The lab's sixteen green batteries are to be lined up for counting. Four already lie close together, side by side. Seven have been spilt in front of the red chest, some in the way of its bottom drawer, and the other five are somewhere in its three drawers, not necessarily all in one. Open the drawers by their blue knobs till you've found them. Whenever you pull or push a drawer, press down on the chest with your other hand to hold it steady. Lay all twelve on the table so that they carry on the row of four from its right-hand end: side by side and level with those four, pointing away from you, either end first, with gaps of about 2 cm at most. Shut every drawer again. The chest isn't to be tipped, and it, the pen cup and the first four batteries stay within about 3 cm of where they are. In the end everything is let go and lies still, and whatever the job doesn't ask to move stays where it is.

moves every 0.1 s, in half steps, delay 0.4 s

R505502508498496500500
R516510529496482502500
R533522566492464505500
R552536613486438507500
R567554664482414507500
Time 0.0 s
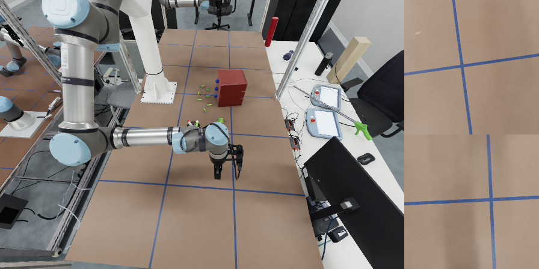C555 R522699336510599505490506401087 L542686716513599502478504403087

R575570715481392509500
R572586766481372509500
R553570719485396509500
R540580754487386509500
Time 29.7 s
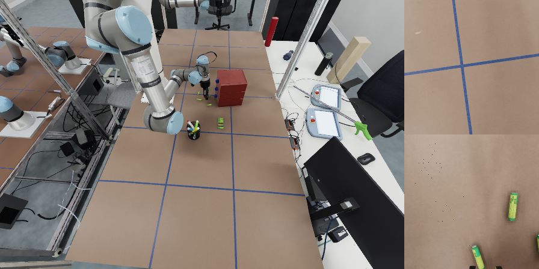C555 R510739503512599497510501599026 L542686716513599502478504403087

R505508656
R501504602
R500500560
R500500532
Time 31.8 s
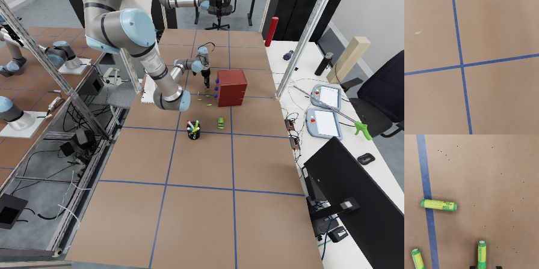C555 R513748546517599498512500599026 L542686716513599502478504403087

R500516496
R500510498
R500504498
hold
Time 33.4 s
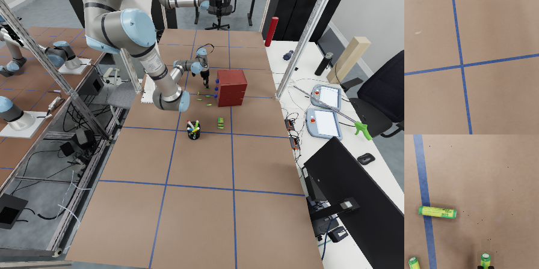C555 R511749546517599498512500599009 L542686716513599502478504403087

R466416384
R466422390
R466420386
R474438412
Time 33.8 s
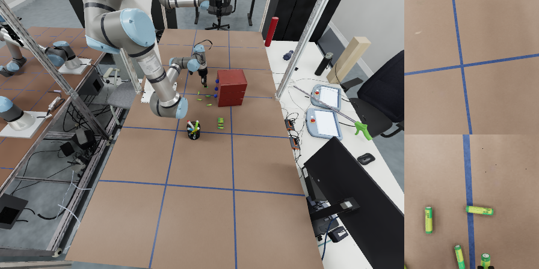C555 R507736532516599498511500599009 L542686716513599502478504403087

R482458437
R491476463
R496488478
R499494488
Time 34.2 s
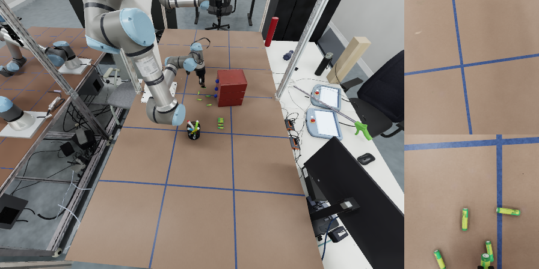C555 R502727519516599499511500599009 L542686716513599502478504403087

R501496492
R502498494
R502498496
R502500496
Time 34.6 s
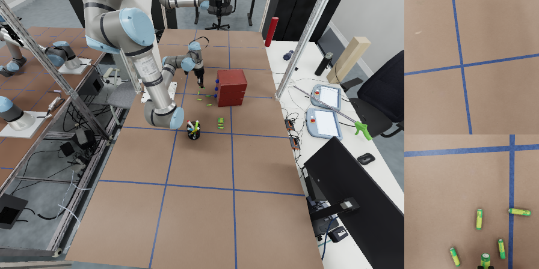C555 R500723514516599499511500599009 L542686716513599502478504403087

hold
hold
R515510483498498502492
R550536438
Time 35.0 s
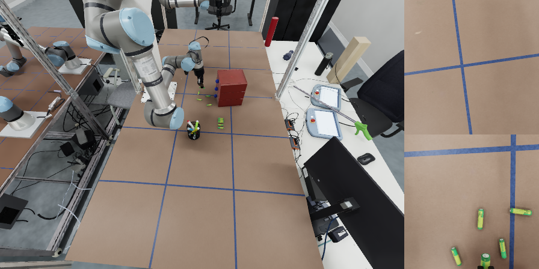C555 R500722513516599498511500599009 L542686716513599502478504403087

R597572367498496504492
R641606282496496504492
R623592305
R639600244498496504492
R601572303
R607576244
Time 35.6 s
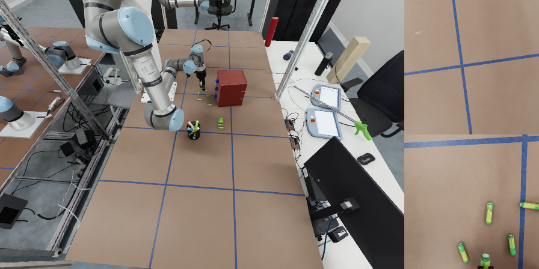C555 R506726506515599498510501600009 L542686716513599502478504403087

R577554302
R578556258502498502492
R565548247504498502492
R548536298
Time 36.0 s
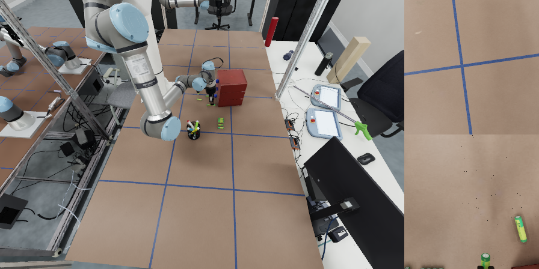C555 R522738479514599497508502600009 L542686716513599502478504403087

R534528329
R519516390
R512510435
R506506466
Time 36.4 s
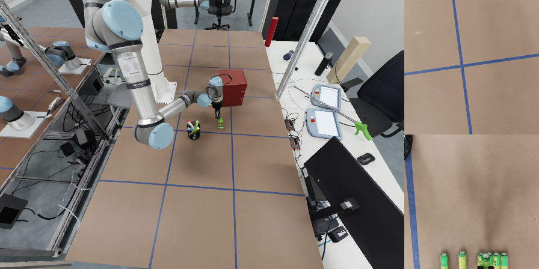C555 R531745451513599498507501600009 L542686716513599502478504403087

R503504484
R501502492
R502502496
hold
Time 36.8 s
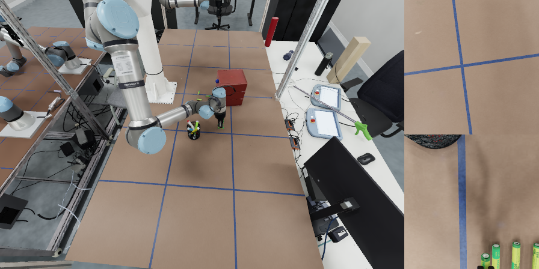C555 R534747435513599499507500600009 L542686716513599502478504403087

hold
hold
hold
R500512502
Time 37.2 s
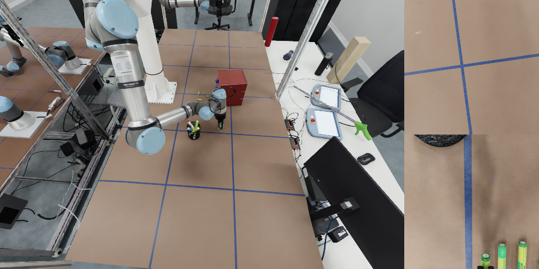C555 R535747434513599499507500600009 L542686716513599502478504403087

R500524502
R500526504
R500532506
R498534506
R498528504
R498522504
R498514504500498502514
